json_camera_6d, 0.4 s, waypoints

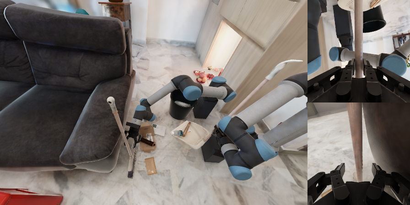R -177 313 900, -27 94 -21, -94 -21 26, 60. L 410 162 776, 11 -50 86, -96 -28 -4, 17. Camera 1177, 8 -67 -74
{"right": {"position": [-0.177, 0.313, 0.900], "rotation": [-0.200, -0.267, -0.943, -0.942, -0.212, 0.259], "gripper": 0.060}, "left": {"position": [0.410, 0.162, 0.776], "rotation": [-0.261, 0.817, 0.515, -0.959, -0.279, -0.043], "gripper": 0.017}}

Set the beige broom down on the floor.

{"right": {"position": [-0.173, 0.310, 0.898], "rotation": [-0.192, -0.268, -0.944, -0.943, -0.217, 0.254], "gripper": 0.060}, "left": {"position": [0.410, 0.162, 0.776], "rotation": [-0.261, 0.817, 0.515, -0.959, -0.281, -0.041], "gripper": 0.000}}
